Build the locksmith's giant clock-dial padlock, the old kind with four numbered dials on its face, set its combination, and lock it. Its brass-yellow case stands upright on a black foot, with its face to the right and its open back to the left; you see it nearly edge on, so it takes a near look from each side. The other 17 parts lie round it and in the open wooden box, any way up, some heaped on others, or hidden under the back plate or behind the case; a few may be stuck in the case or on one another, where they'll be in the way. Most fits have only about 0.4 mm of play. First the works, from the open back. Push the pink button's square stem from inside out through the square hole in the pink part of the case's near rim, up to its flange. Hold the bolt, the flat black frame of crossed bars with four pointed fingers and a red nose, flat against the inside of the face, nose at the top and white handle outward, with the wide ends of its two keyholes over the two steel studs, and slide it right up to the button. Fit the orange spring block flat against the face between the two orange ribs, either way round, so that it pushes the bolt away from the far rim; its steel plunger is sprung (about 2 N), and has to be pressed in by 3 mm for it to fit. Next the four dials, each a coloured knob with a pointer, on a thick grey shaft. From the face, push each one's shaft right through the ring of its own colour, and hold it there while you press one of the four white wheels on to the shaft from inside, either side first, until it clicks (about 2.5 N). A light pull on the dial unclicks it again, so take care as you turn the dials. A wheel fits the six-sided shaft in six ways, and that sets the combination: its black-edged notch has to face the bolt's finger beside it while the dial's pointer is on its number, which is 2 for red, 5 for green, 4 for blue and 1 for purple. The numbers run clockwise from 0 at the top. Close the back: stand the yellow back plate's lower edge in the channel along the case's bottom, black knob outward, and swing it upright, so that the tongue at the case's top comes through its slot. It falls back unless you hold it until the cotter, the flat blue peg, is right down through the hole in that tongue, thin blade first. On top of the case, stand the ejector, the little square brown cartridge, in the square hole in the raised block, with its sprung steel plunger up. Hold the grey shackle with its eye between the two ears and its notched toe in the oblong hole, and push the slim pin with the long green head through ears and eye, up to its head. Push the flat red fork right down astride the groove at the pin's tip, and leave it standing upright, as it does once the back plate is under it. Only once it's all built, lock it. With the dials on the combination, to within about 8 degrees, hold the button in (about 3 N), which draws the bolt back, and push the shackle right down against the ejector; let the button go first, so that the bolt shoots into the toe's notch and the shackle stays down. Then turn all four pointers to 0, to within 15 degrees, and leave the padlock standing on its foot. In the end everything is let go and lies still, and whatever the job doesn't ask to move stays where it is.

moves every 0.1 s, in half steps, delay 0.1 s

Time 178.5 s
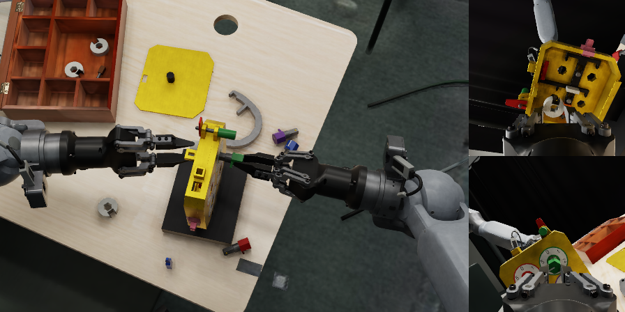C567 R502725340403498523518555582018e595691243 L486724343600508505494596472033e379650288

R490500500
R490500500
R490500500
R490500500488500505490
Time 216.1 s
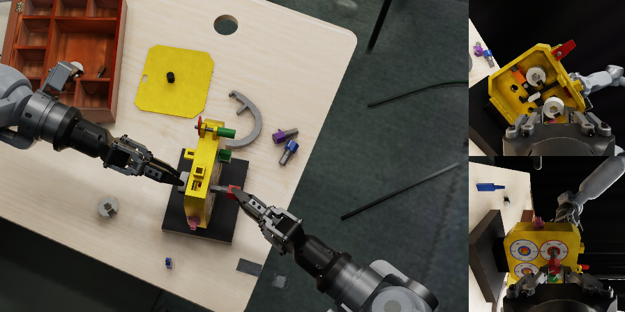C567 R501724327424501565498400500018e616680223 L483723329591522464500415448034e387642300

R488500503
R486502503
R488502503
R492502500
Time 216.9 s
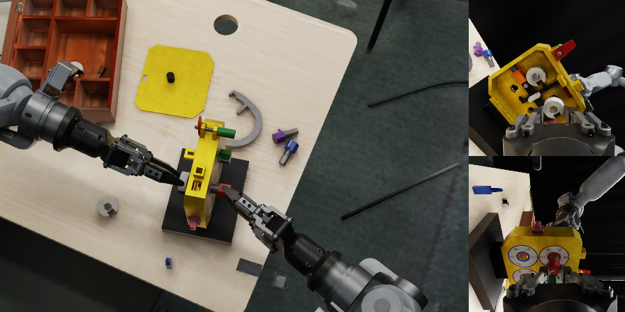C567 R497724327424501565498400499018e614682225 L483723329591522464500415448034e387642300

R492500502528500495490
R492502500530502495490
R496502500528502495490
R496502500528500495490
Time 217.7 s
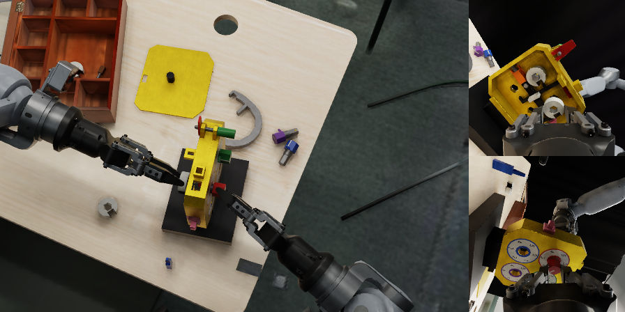C567 R495724327424483562490408463018e609687228 L483723329591522464500415448034e387642300

R496502500526500495490
R494502500514500497490
R492502502
R494500500
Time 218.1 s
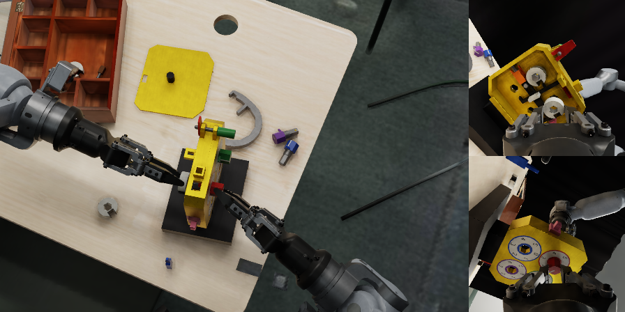C567 R494724327423477559488414451018e606690230 L483723329591522464500415448034e387642300

R500500500
hold
hold
hold
hold
R498500500
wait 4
L504500500500500498490
L506502500498502496490
L504502500
hold
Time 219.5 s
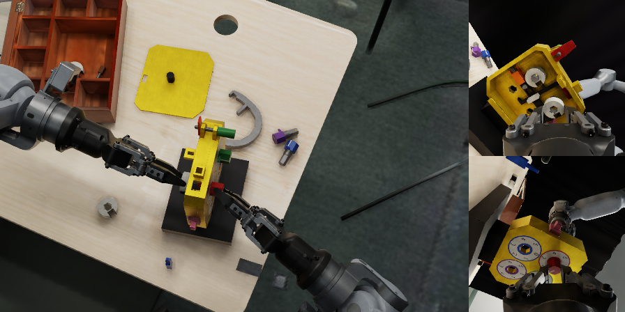C567 R494724327423477559488414451018e606690230 L484723329591520463498414449034e387642301

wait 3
L502502498
L506500498
L508500498
L510500498
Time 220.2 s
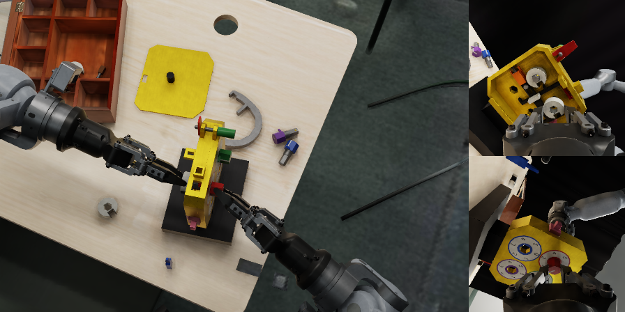C567 R494724327423477559488414451018e606690230 L484724329591520463498414449034e388643301

L510500498
L510500498
L510498498
L512498497
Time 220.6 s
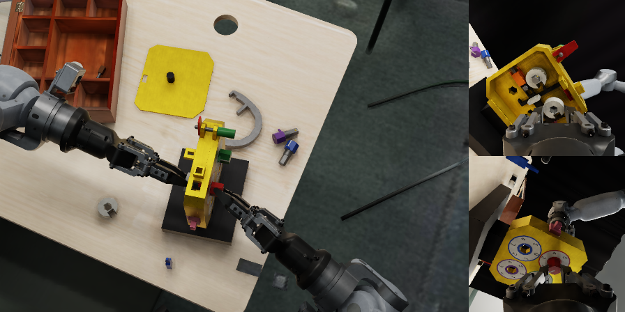C567 R494724327423477559488414451018e606690230 L486724329591520463498414449034e388643301

L514498497
L514498497
L512498497
L510498498
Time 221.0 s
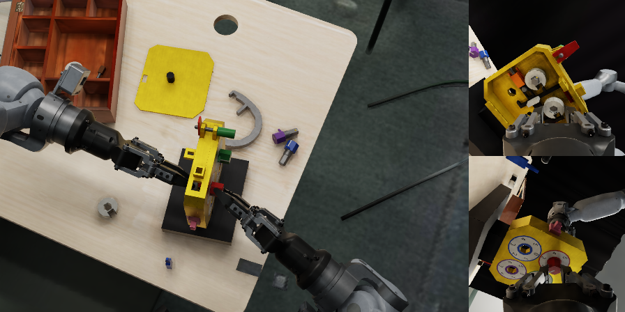C567 R494724327423477559488414451018e606690230 L487724329591520463498414449034e389643302

L512498497
L512498497
L510498498
L510498498
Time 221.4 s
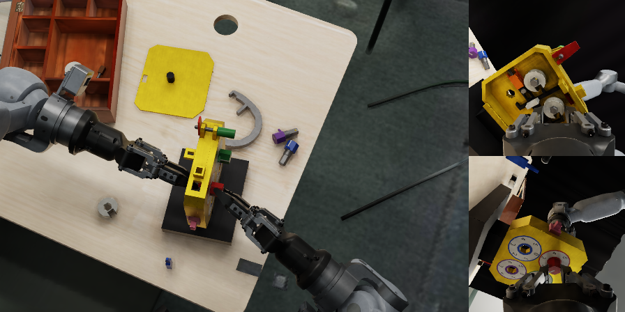C567 R494724327423477559488414451018e606690230 L489724328591520463498414449034e389643302

L510498500
L508498500
L500500500
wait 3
L504500500
R496500502 L506500500
L506500498
L504500500
L504500500
L504500500
L504500500
L504500500
L504500500
L504500500
L504500500
L504500500
R496500500500500500514 L504500500500500500514
R496500500500500500514 L504500500500500500513
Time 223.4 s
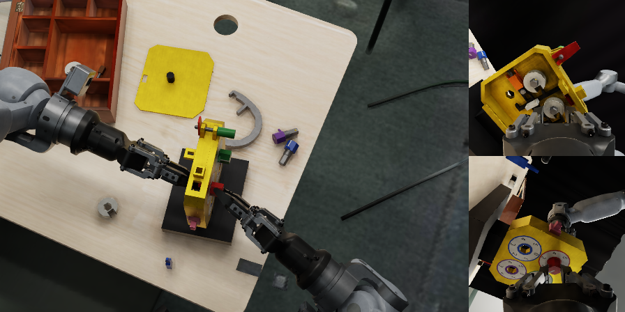C567 R494724327423477559488414451018e606690230 L489724328591520463498414449034e389643302

R496500500500500500512 L504500500500500500511
hold
hold
hold
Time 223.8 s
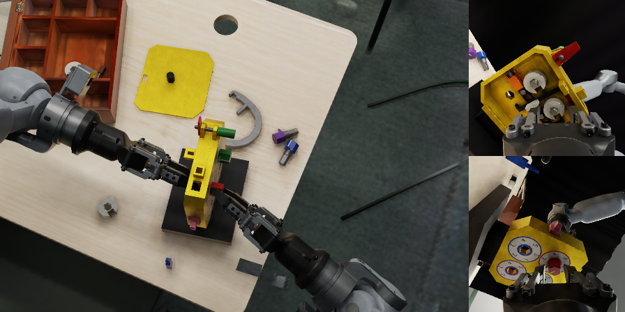C567 R494724328423477560488414451030e606690230 L490724328591520463498414449045e389643302

hold
R512500497 L490500502
R524498495 L478500505
R532500495 L468502507
R522498497 L474504507
R516496499490500498500 L483506513500498506500
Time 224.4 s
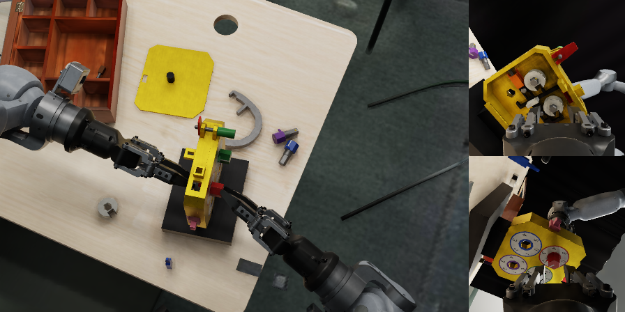C567 R498724327423477560488414451030e608688228 L486724329591520463498414449045e388643302

R518494499480500497500 L485504521502498508500
R520490497478500495500 L483502529504496510500
R512490493482500497500 L487504533503496512500
R508490494486500499500 L491504532503496512500
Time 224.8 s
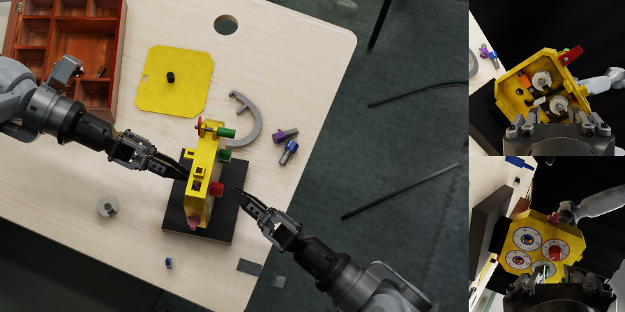C567 R501723327423488563485408464030e613683226 L484725334590526465505415448045e388641301

R506494496488500497500 L495504532505496512500
R508494498490500496500 L495504532505496512500
R508492498490500498500 L495502532504496510500
R510496498488500499500 L496502534504496510500
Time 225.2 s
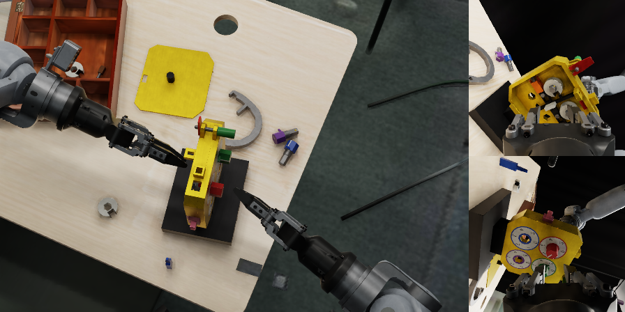C567 R502722326423494564484406471030e616680224 L483726339588534468512417446045e388640301

R506496498492500498500 L495502524502498508500
R506494498492500498500 L497502524502498508484
R508496498490500498500 L497504528503498512484
R510494500490500496500 L497504532505496512488
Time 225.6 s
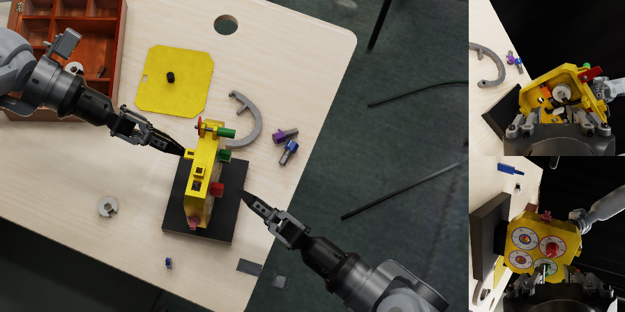C567 R504722326423499564482404478030e618677223 L482727344586540470518418445037e388639302

R508494500490500496500 L498502534504496510500
R508490500490502498500 L495502532505496512500
R510492500490502498500 L498502534505496512500
R506492498492500498500 L499500526502498508500
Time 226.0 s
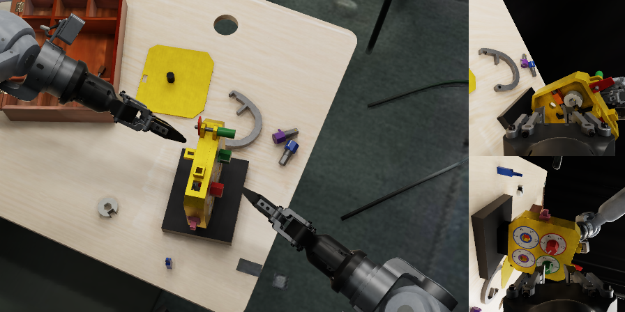C567 R505722325424506564480403486030e620674222 L482728350584548473527422444029e389638303

R508492500492500498500 L499504524502498508500
R508492500490500498500 L497504530505496512500
R510492500490500496500 L497502532505496512500
R508492500490500496500 L499500532504498510500
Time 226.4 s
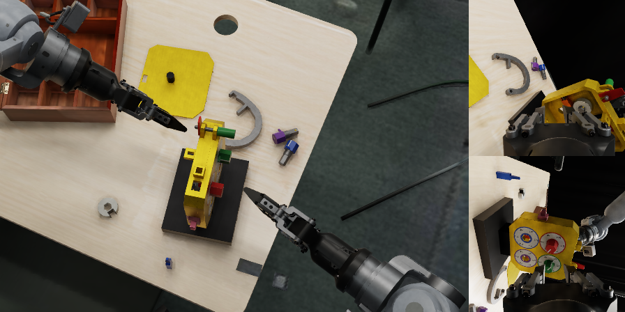C567 R506721325424512564479403493030e622671221 L482729355580554476533425443029e391637304

R508490500490500498500 L497504532503498512500
R510490500490502498500 L498504534503496512500
R508492502492502498500 L499502528504496508500
R508492500490500498500 L501502526504496508500e517478515
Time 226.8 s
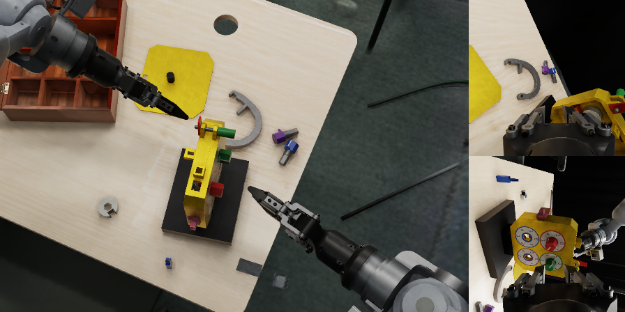C567 R508720325425518563477403501030e624668220 L482730361576561479541430442029e393635307

R510492500488500497500 L501504528503496512500e523474519
R512490501488500497500 L501508530503498514500
R508490500488500497500e506490492 L501506532505496512500
R510490500488502497500e506492492 L503508532505496512500
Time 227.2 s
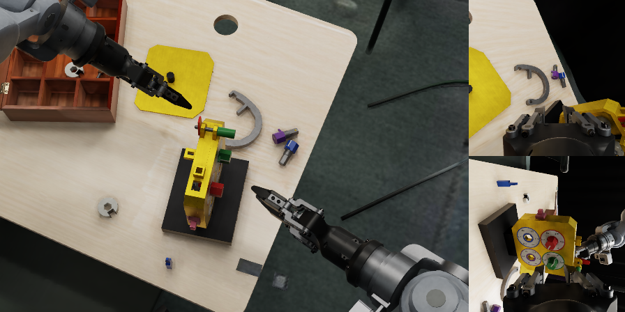C567 R509719325425525561475404510030e625665220 L483731366572567482547434441029e396632310

R508490500492502498500 L503502522502498508500e523480517
R508490500488500499500 L511502520502498508500e527476519
R514492499482500497500 L507510522503496512500
R516484501482500495500 L513510521503496512500
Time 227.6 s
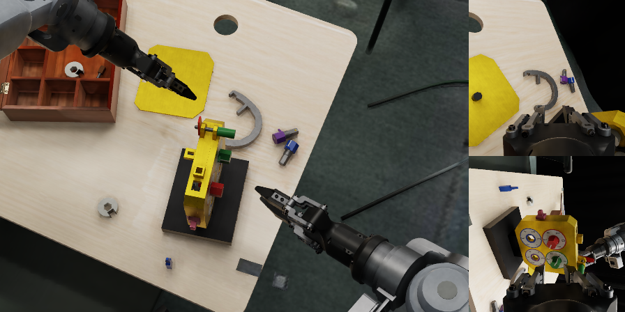C567 R511719324426533559474406520030e626663219 L484732371568572485552438441029e400630312

R512486499486500497500 L511508518502498510500
R512486499486502497500 L519506511504498510500e527474517
R514492499482502495500 L524508509504496510500e531468517
R514486501482500495500 L524510499503498512500
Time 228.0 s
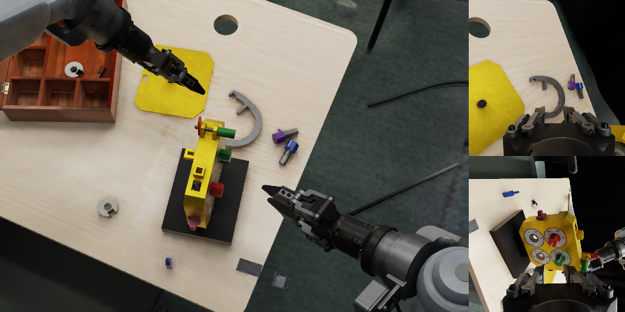C567 R513718323428543554471410532030e627659220 L488734374563577488558444441029e404627315

R512486501486500497500 L518510497503498512500
R508488502490500498500 L522506493502498510500
R508492500490500498500 L528504489502498510500e529470511
R508492502488502497500 L529504487502498510500e535462514
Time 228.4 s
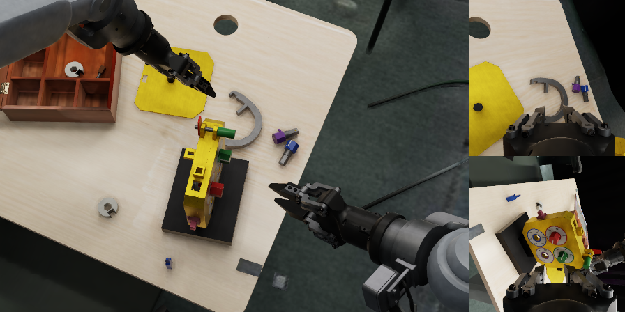C567 R516716323429550550469415542030e628656222 L492736374557582491564450442029e408624317

R510490504488502497500 L523508487503500514500
R508488502490500496500 L521510487503498514500
R508492502490500498500 L525506487502498510500
R506492502490500498500 L525504485502498510500e536468510
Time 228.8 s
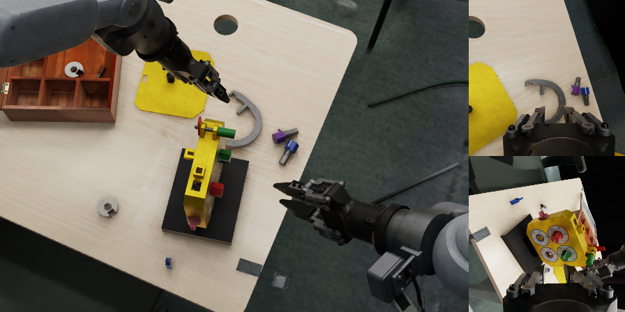C567 R517715323431556545468420550030e628653223 L497737372549587494569457442029e414618319

R510494504490500496500 L523504483502498510500e544458510
R510490504492500496500 L519506483503500512500
R508492504490502498500 L517510483503498514500
R508492502490502498500 L523506483503498512500
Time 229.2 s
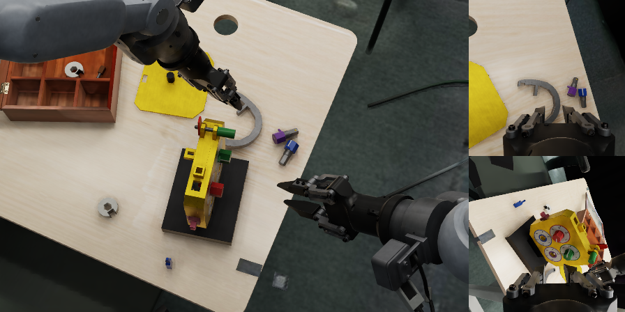C567 R519714322432561540466425557030e628651226 L503739369542591497574464443029e423612321

R508492504490500496500 L525504481502498510500e552464508
R508492504492500498500 L519504487504498508500e554460506
R508492506494502498500e498502506 L511506487505500512500
R510496502490502496500 L513508485503498512500
